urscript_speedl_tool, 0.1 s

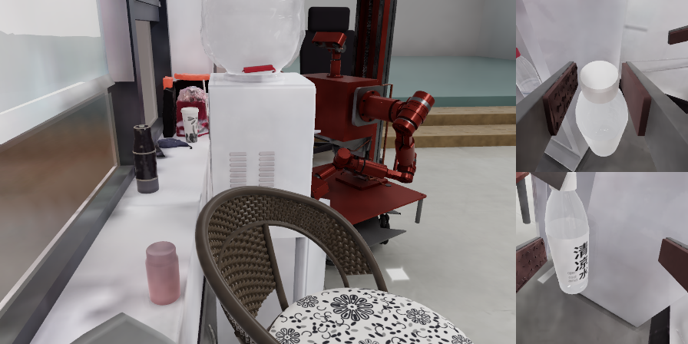R -8 649 1448, 38 33 -87, -84 -28 -47, 90. L 93 628 1390, -80 32 -51, -54 0 84, 34. Camera 969, 0 34 94, 100 0 0

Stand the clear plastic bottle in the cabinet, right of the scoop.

speedl(in_tool([-0.005, -0.001, -0.001, 0.00, 0.00, 0.00]), a=5) # right
rq_move(13) # right
speedl(in_tool([-0.085, -0.104, -0.002, 0.16, -0.23, -0.03]), a=5) # left
rq_move(229) # left
